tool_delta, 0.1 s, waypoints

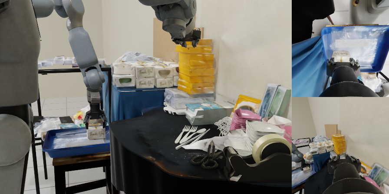R 156 50 958, 28 38 88, 95 -1 -30, 25. L -264 509 1320, -6 98 20, -97 -1 -24, 75. Camera 379, 0 24 97, 100 0 0

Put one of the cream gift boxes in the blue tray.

R500500500500500500501 L501497499501500500487
